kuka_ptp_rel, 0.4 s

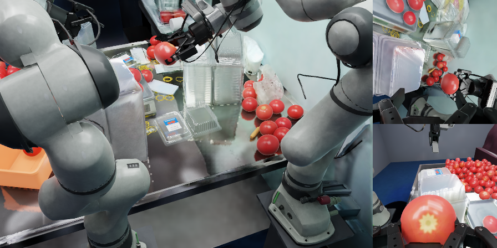R joints 23 -20 -6 -137 70 115 -108, 413 23 413, -2 90 -44, 100 0 -4, 72. L joints 0 -24 14 -122 -44 92 -1, 435 224 494, 9 -76 -64, 26 -60 76, 88. Camera -538 251 1007, 70 -22 -68, -31 -95 0

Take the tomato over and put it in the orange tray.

R: PTP_REL {A1 2.53, A2 -0.17, A3 0.99, A4 0.56, A5 7.43, A6 0.79, A7 -1.78}
R: GRIP(31.6)
L: PTP_REL {A1 -2.34, A2 -1.33, A3 0.38, A4 -2.23, A5 -4.17, A6 -0.89, A7 5.35}
